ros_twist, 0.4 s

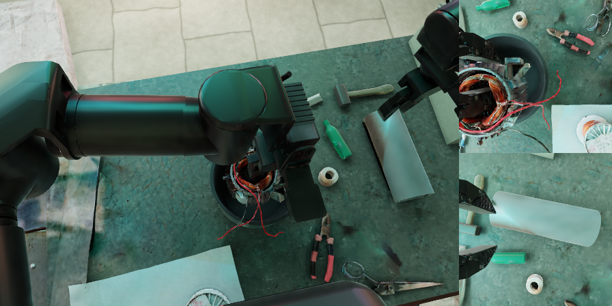R 475 -423 177, 0 0 -100, -32 95 0, 52. L 330 -80 248, -1 0 -100, -12 99 1, 42. Camera 166 20 870, 33 -3 -94, -10 -100 0

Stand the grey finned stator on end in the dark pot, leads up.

right_twist: {linear: {x: 0.000, y: 0.000, z: 0.000}, angular: {x: 0.00, y: 0.00, z: 0.00}}
right_gripper: {position: 0.053}
left_twist: {linear: {x: 0.014, y: -0.009, z: -0.001}, angular: {x: 0.00, y: 0.00, z: 0.01}}
left_gripper: {position: 0.000}
